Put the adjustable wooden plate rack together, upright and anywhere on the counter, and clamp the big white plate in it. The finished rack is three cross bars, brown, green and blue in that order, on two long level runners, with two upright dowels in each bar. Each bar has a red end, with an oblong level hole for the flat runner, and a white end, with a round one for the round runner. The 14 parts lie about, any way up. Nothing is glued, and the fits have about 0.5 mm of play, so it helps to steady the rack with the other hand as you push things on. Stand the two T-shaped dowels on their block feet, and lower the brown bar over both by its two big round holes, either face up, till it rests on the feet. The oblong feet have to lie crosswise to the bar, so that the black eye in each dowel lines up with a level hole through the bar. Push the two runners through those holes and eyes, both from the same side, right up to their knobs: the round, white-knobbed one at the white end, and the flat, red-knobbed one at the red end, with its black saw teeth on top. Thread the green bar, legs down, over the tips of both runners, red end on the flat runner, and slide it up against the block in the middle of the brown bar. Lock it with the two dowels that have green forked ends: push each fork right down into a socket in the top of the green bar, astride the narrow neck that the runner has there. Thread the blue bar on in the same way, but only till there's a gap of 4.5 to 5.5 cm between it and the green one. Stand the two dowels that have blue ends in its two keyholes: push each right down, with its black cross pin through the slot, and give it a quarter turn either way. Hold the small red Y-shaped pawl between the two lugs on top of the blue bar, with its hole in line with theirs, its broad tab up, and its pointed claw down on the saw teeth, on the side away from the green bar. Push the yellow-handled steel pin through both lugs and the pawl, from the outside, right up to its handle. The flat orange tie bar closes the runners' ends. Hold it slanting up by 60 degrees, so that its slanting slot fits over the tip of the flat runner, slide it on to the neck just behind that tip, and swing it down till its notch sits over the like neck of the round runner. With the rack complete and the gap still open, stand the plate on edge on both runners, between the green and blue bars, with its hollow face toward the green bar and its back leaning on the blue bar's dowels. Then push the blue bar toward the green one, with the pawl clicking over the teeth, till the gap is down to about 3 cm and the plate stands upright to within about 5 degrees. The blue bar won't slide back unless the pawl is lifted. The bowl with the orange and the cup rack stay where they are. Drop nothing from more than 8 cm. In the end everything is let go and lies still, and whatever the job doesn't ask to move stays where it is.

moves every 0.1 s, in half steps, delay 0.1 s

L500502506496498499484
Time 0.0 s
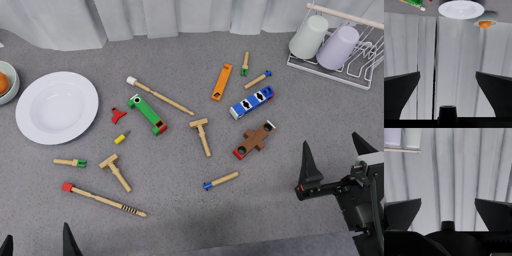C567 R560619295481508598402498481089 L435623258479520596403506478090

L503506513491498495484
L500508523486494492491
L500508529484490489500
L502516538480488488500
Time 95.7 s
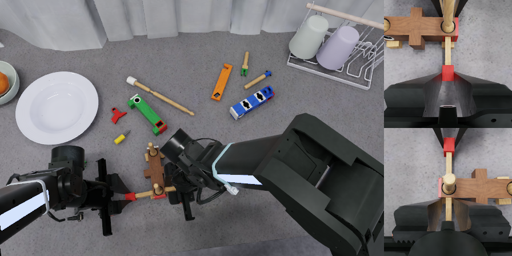C567 R483683281458591494483499598019 L458684279549587507518498402018

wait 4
L501500502
L503500503
L510500503
L513498504
L517500505
L519500505
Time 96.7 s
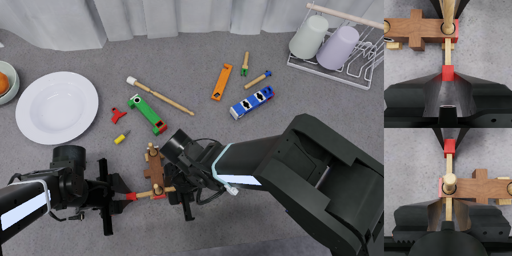C567 R483683281459591494483499598019 L459684280549587507518498402018

L517500505
L516500502
L518500503
L522500504
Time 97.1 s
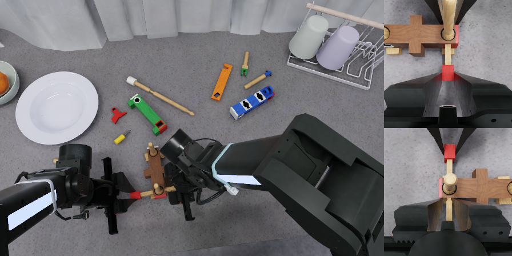C567 R483683281459591494483499599019 L461684280549587507518498402018

L524500504
L524500504
L500500500
R496498499 L500500500500500500490
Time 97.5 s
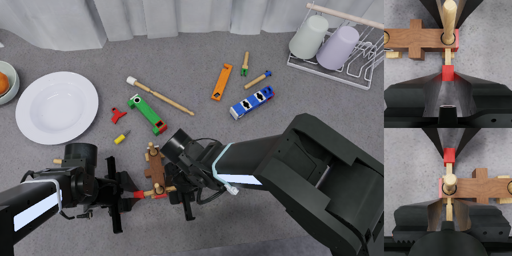C567 R483683281459591494483499599019 L463684281549587507519498402018

hold
hold
hold
hold
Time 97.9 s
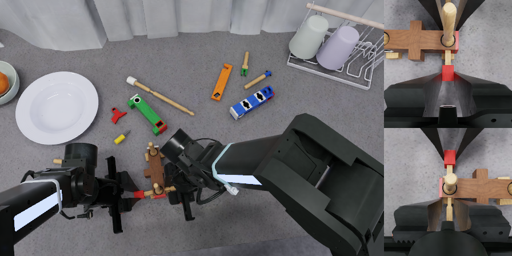C567 R483683281459591494483499599019 L463684281549587507518498402018

L500500500499502504490
L496500501498502506490
L496500501
L496502499
L496502499
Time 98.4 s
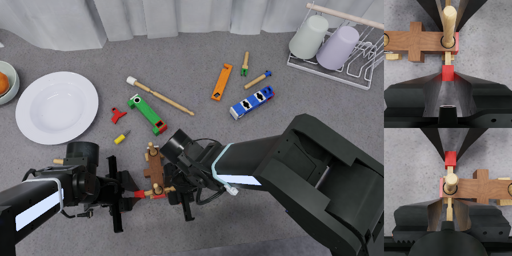C567 R483683281458591493483499598019 L463684281548588506518498402018

L496502499
L496502499
hold
L500500500
L504500501
L510500503
L513500504
L515500504
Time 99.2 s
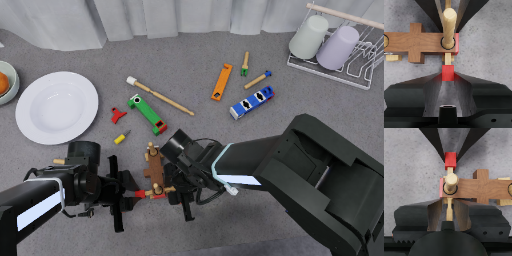C567 R483683281458591493483499598019 L465684281547588506517498401018

L516502502
L514502502
L515502504
L513500504
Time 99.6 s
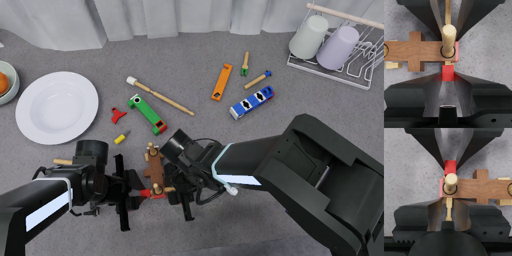C567 R483683281458591493483499598019 L468684282547588506517498401018

L513500504
L512500503
L512502503
L510502503
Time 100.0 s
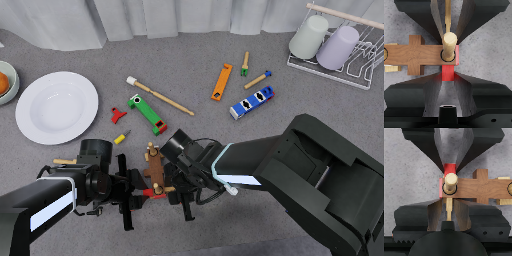C567 R483683281459591494483499599019 L469684282547588506518497402018

L508502502
L508502502
L508502502
L508502502
L508502502
L508502502
L508502502
R503488503 L508502502502500499517
R511478505 L508502502502500499517
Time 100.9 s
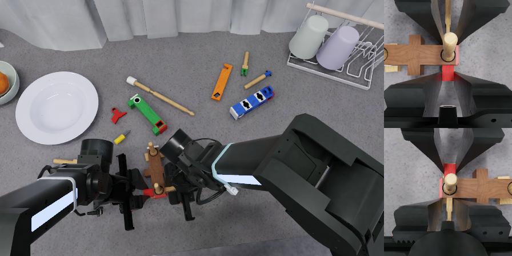C567 R483682281459591494483499599019 L469684282546588506518497402019

R516466523498506499517 L506502502502500499514
R523464537499514496517
R524468554500522494510 L489486495
R521472566500526494500 L483470495
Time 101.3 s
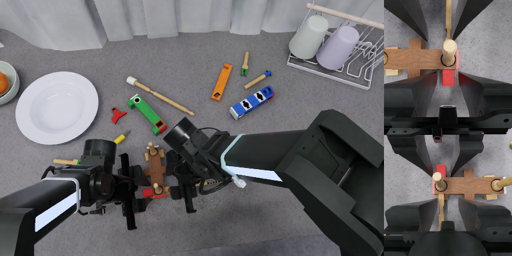C567 R484675287456590496489500599035 L470684282547588507518498402033

R519482557500522492500 L485468496
R519490559498524491500 L485468496
R517494565498528491500 L485466496
R518498569498528491500 L484466498
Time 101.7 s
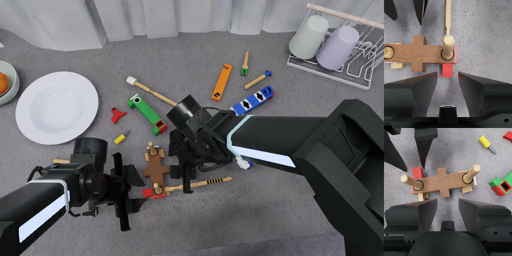C567 R484670300457590502504499600035 L466678281547588507519498402033

R520504570499530489500 L490478499
R518508571496530491500 L496490499
R519510567496530491500 L500494500
R519514567496530491500 L499496502
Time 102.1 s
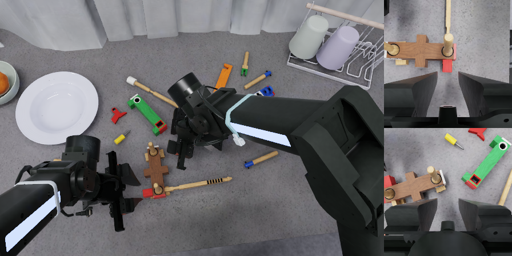C567 R485670313460591509522500598035 L465676281547588507519497402033

R518518569496530491500 L499496502
R519520566498528491500 L499494502
R519522557498526491500 L499496502
R518524547496524491500
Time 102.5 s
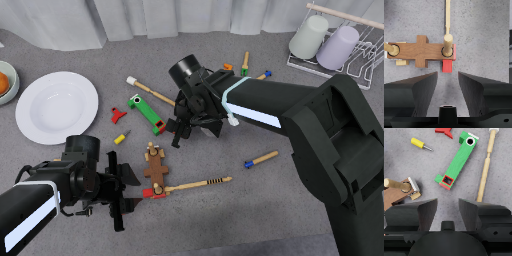C567 R485671326463592515537499593035 L465675281547588507518498402033

R516524540496520493500
R518522532498516493500
R517518521498512493500
R514516516498510493500
